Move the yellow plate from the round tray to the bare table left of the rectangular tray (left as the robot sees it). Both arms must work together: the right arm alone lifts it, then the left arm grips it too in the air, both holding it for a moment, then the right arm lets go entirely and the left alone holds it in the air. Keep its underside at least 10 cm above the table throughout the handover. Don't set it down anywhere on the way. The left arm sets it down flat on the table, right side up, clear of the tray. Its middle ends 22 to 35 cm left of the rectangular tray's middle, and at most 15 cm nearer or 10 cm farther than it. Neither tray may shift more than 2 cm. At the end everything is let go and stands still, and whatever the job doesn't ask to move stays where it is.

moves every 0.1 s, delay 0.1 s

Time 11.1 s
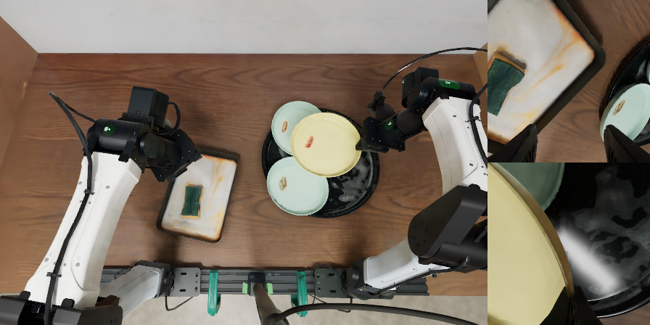C571 R575663318471596504595529489003 L470649304530593519577464553045

R462499498499504506498
R463499498498505505498
R460499498498505505498
R452499497498504505498
R463499497498504505498
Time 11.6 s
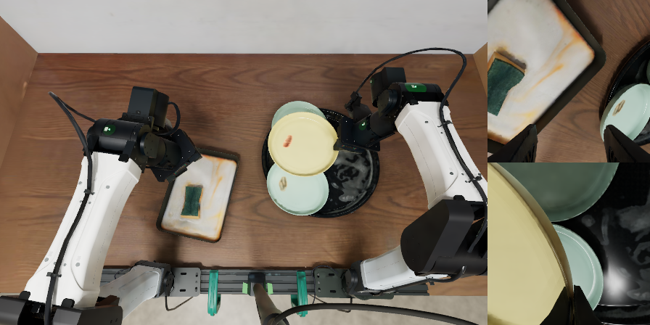C571 R557662318469595505594531489003 L470649304530593519577464553045

R464499497498505505498
R461500497498505504498
R453499496498504504498
R464500496497504504498
R466500496497505504498
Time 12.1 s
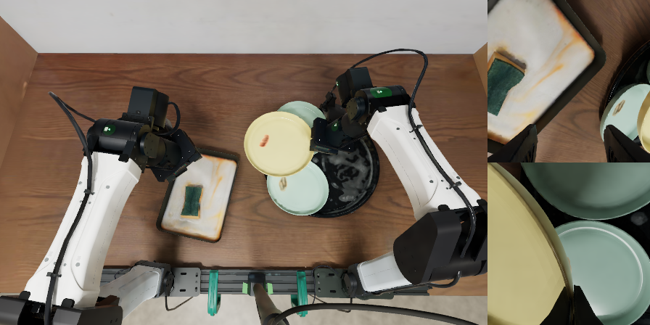C571 R544662317467594506594533488003 L470649304530593519577464553045

R462499498498505504498
R453498497498504504498
R465499497498504503498
R468499501498504503498
R470498504499504502498
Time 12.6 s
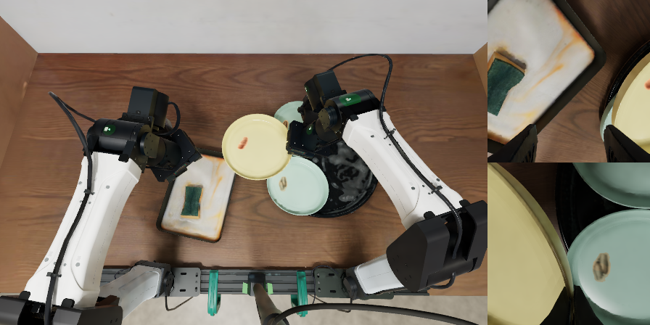C571 R530661315465594505593535486003 L470649304530593519577464553045

R467498504500503502498
R472500506500503502498
R477503507499504501498
R481504507498503500498
R481504507
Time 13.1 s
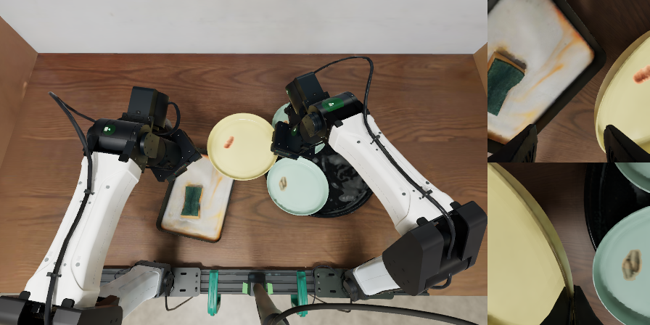C571 R521660314464593507592537484003 L470649304530593519577464553045

R483504507
R484504506
R487504507
R487505507
R486505506
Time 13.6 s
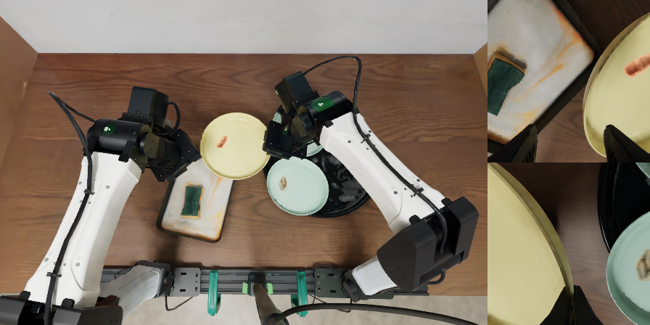C571 R517659314464593506591537483003 L470649304530593519577464553045

R486505506
R489504507
R492504507
R493505507
R493505507
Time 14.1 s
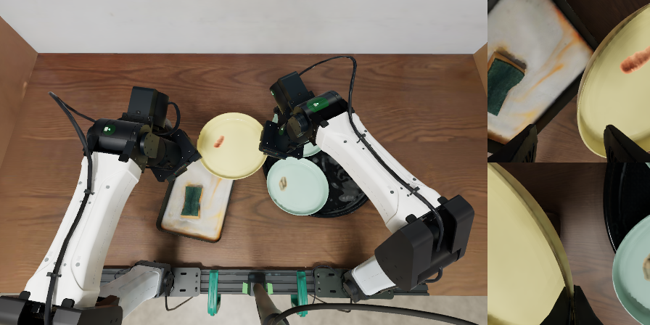C571 R515659313464593506591537483003 L470649304530593519577464553045

R493505507
R494505505
R496502503
R498500502
hold
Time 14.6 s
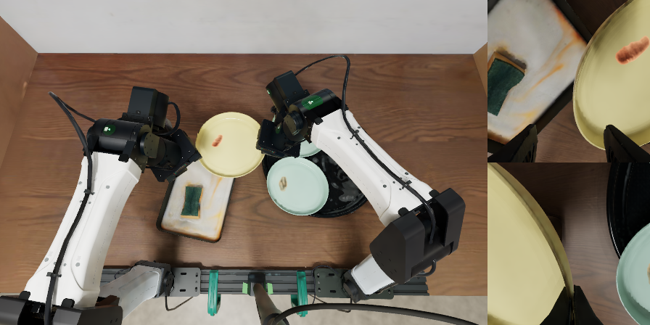C571 R513660315464593505591536482003 L470649304530593519577464553045

hold
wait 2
L506508504501500499500
L511515507502500499500
L514521506501499499500
L510521498497499499500
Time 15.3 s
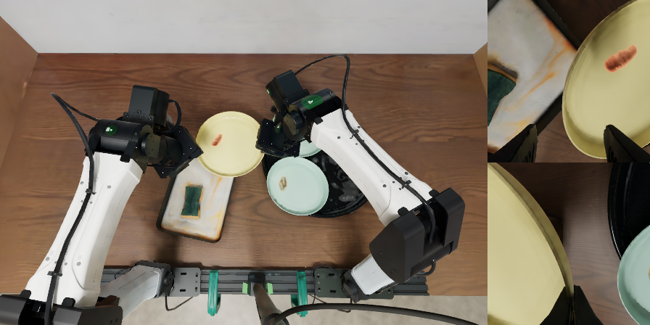C571 R513660315464593506591537482003 L472650307531592524576461552045

L506520496496499500500
L504519497
L505521496
L504520495
L503519495
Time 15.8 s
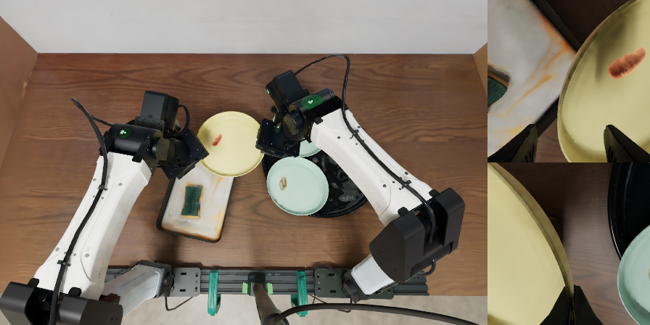C571 R513660315464593506591537482003 L474655308532592523575461553045

L503518496
L503518496
L503517495
L502514495
L501511495
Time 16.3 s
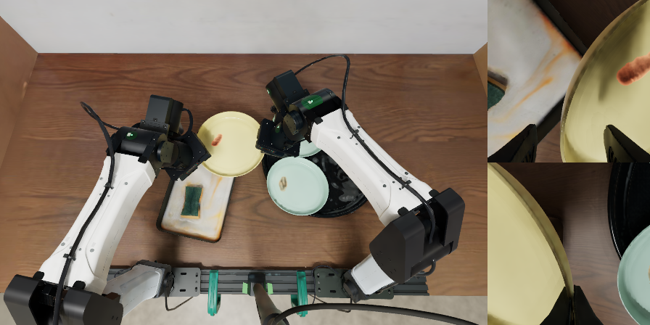C571 R513660315464593506591537482003 L475658308532592523575461553045

L501510495
L501510495
L501510495
L501507496
L501504498
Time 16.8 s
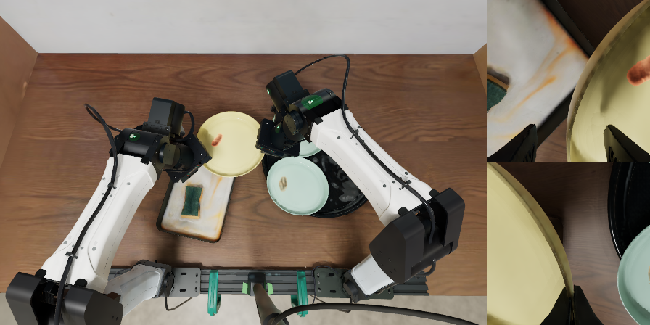C571 R513660315464593506591537482003 L475660307531592522576462553045

hold
hold
hold
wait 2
L500500500501500499460
L500500500501500499460
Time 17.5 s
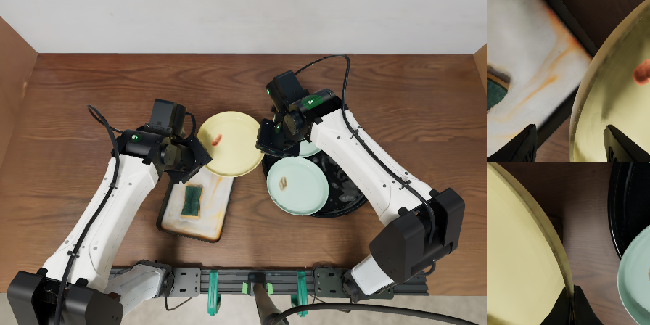C571 R513660315464593506591537482003 L475661307531593521576462553033

L500499500500500499480
hold
hold
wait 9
R500497500500500501540
R500493500500500501540
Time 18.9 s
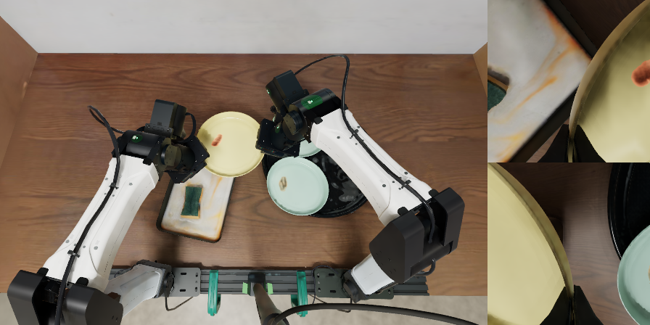C571 R513660315464593506591537482011 L475662307531593521576462553003

R500483500500500500540 L501498501
R501475499500501500519 L501498502
R503467496500501500509 L501498502
R506463493 L500498502
R505473494 L501498502
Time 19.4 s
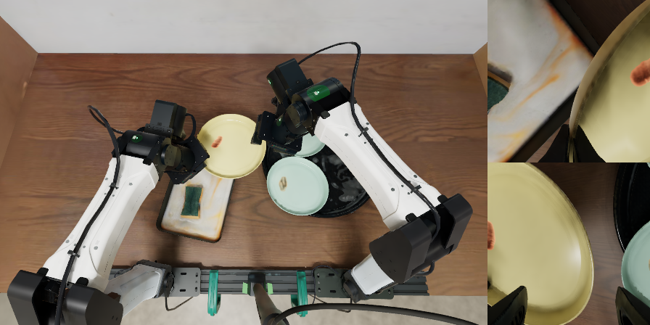C571 R513651315463593507591537483059 L475662307531593521576463554003

R509475489 L492498498501499500498
R515475480 L484499495501497500498
R513476483 L484499495501497500498
R511473487 L476503487500496500498
R511478487 L468507481498495500498
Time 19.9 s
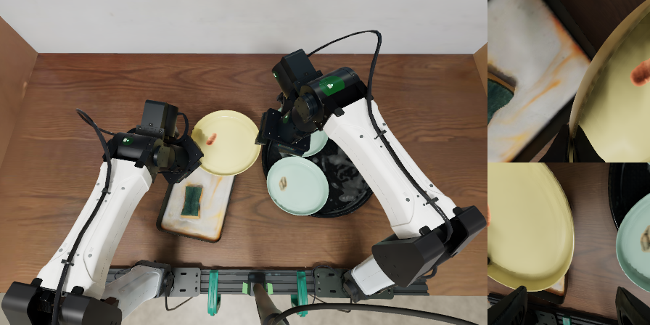C571 R515643311464593505592536482059 L472660307531592525573461555003

R512484486 L467508480497495500498
R509487490 L467506480498495500498
R507491493 L466507479498496500498
R506493494 L461507477498495500498
R506493494 L474507482498498500498
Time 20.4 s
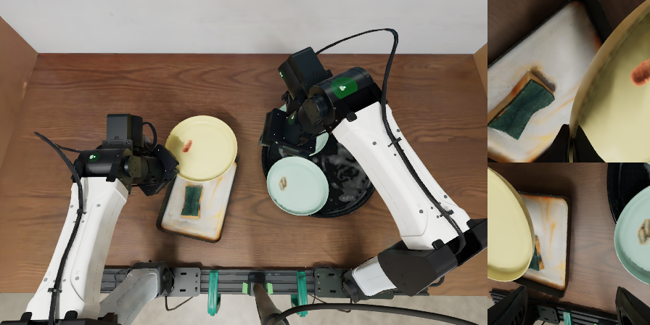C571 R516639309464593506591537482059 L456660301527592527566462564003

R506493494 L475507482498498499498
R506493494 L472508480498497499498
R505494496 L464508477498495499498
R503497497 L476507482
R501500498 L477507483499499499498
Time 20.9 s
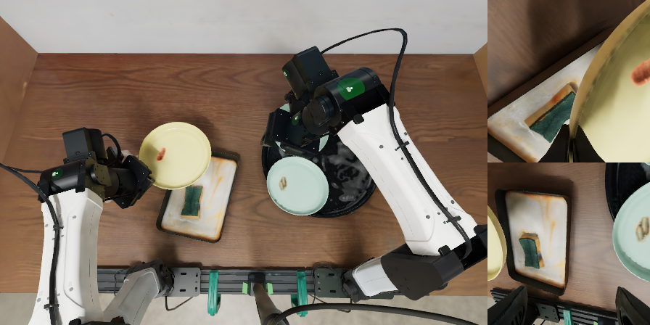C571 R518637308463593507591537482059 L442661295523593529559462571003

R500502499 L474507481498498498498
R500502499 L466507478498496498498
R500502499 L477507483
L477507485499499498498
L474506484499498498498
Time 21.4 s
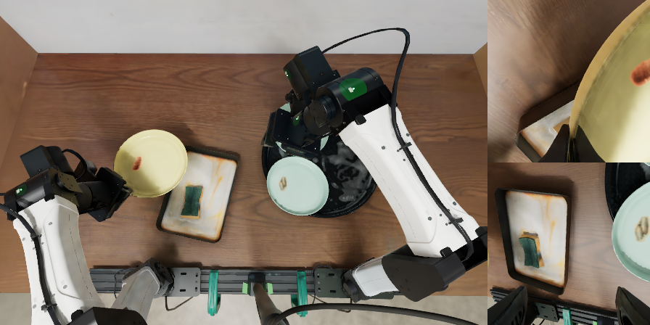C571 R518637308463593507591537483059 L429661289520593531553463576003

L466506482499496498498
L476503488
L474502490501499499498
L470502489501497499498
L463503486501495499498
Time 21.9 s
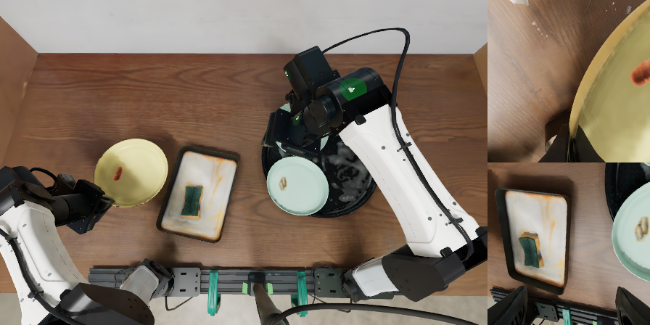C571 R518637308463593507591537483059 L417663283519593531546464581003

L474502490
L476508491501498499498
L473514490501497499498
L467520487501495499498
L476515491501497499498
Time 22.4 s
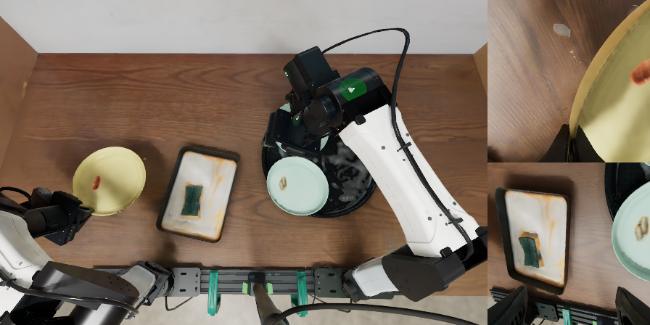C571 R518637308463593507591537483059 L404667277516593532538464585003

L483521493501498499498
L484529495501499499498
L485540492500498497498
L498535490499498494498
L504534492499499494498
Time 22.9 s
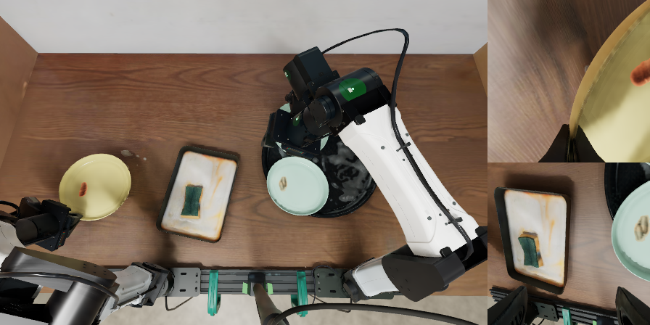C571 R518637308463593507591537482059 L393676275512593534535464587003

L505533495500500496498
L506536495499501495498
L509531493499501494498
L509526494499500495498
L508522495500500496498
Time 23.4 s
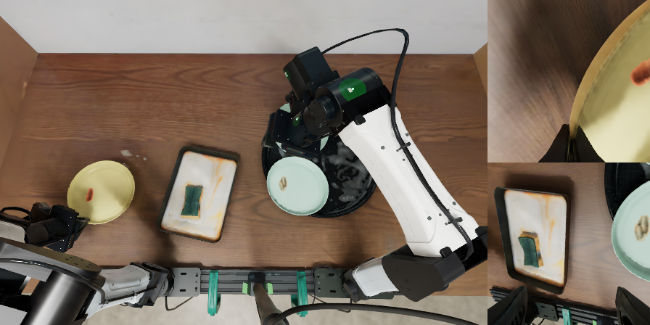C571 R518637308463593507591537482059 L392686275512593534535464587003

L509521495500500495498
L510520495499500495498
L510519495499500495498
L510516496499500495498
L510516496499500495498
